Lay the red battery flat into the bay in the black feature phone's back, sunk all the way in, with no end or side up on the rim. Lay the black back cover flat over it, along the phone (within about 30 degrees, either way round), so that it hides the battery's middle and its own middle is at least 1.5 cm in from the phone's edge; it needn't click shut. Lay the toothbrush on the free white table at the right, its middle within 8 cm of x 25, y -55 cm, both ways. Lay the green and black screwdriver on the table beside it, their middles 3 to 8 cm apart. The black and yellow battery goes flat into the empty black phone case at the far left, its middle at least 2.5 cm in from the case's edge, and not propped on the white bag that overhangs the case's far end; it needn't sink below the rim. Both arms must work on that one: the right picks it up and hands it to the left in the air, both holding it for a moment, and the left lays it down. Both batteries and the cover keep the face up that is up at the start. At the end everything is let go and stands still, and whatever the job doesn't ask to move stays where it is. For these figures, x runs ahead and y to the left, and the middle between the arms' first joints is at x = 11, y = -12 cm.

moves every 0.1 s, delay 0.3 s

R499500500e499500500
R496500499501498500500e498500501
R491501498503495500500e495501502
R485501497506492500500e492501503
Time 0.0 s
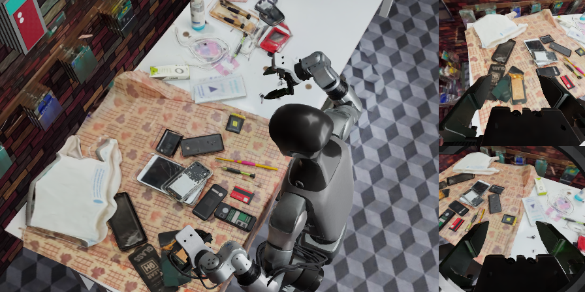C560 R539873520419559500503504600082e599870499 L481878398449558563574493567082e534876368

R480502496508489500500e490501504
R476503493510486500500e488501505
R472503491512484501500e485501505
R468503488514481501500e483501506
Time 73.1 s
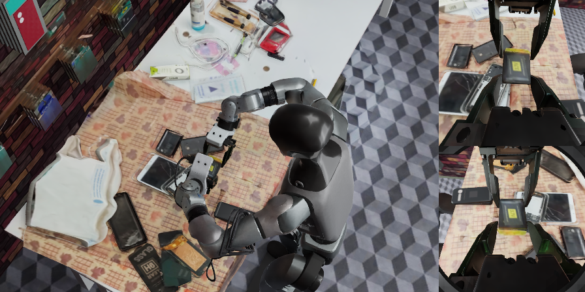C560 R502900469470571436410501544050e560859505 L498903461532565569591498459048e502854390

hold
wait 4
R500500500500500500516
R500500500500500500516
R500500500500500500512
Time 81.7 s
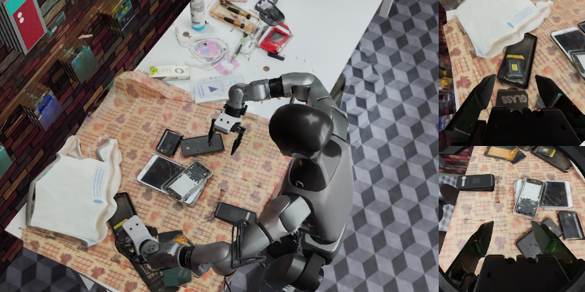C560 R507900480470571436410501543065e566857508 L445906414455566559578498562070e508854379

L499497501
hold
hold
hold
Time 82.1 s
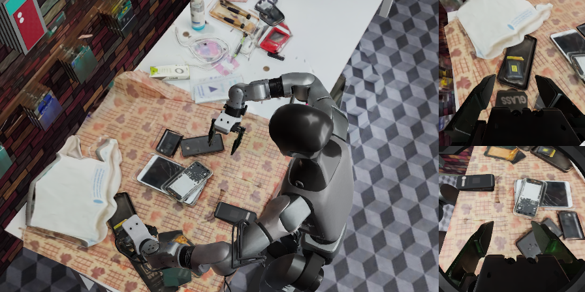C560 R507900480470571436410501543065e566857508 L445906414454566560578497563070e508854379

hold
hold
hold
hold
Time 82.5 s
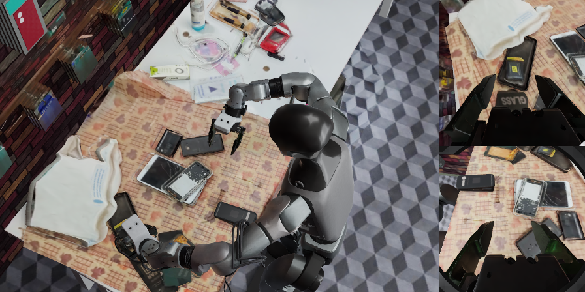C560 R507900480470571436410501543065e566857508 L445905414454565560578497563070e508854378

hold
hold
hold
hold
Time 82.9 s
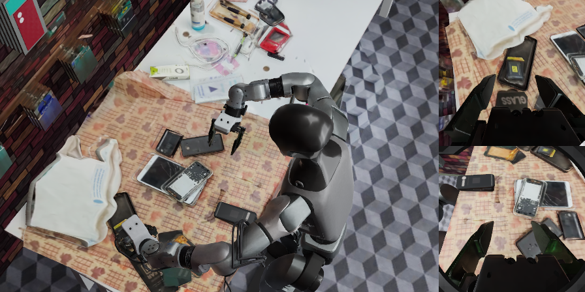C560 R507900480470571436410501543065e566857508 L445905414454565560578497563070e508854378

hold
hold
hold
hold
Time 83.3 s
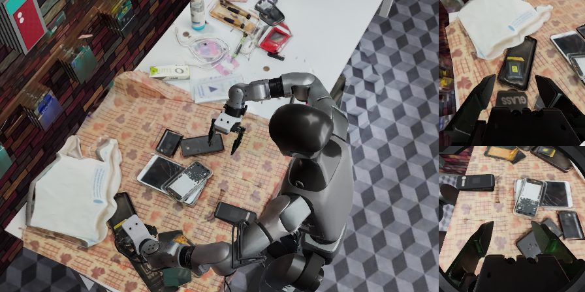C560 R507900480470571436410501543065e566857508 L445905414454565560578497563070e508854378

done
